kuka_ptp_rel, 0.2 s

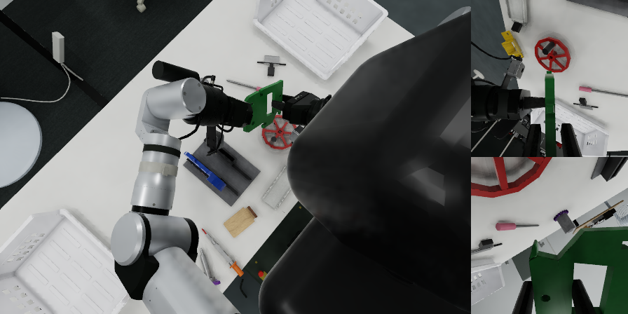R joints -22 -66 78 -114 63 62 -115, 285 -248 150, 87 14 -47, 11 88 47, 42. L joints -78 20 -52 -65 90 74 -67, 325 -120 238, -33 -53 -78, 88 13 -46, 22. Camera 170 86 932, 13 -14 -98, -75 -66 0

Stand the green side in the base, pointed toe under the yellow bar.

R: GRIP(0.0)
L: PTP_REL {A1 0.22, A2 -0.37, A3 -0.23, A4 0.23, A5 -0.25, A6 -0.38, A7 0.06}
L: GRIP(21.8)
